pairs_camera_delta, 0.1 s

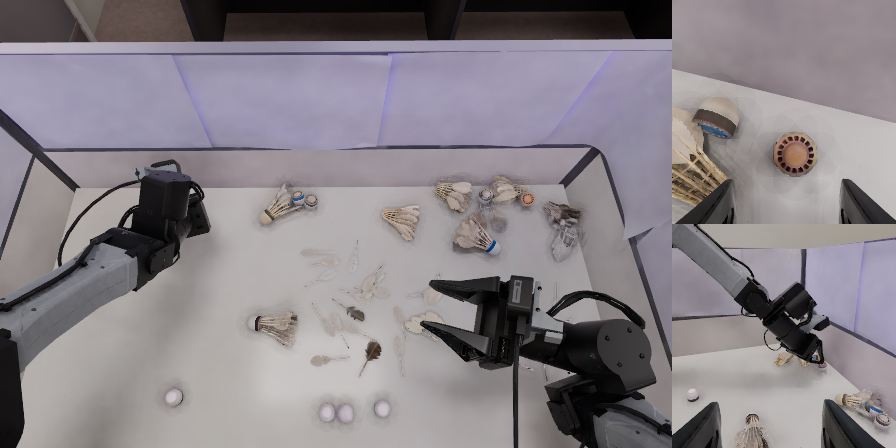R 125 102 533, -96 -29 2, 28 -87 41, 50. L -283 -30 802, -14 -31 94, 97 -25 6, 50. Camera 763, 0 -43 -90

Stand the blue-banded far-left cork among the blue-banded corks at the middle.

R: position x=+0 y=+0 z=+0 rotation rx=-0.1 ry=+0.0 rz=+0.0 grip=+1 | L: position x=+2 y=-7 z=+14 rotation rx=+0.8 ry=+0.8 rz=+0.3
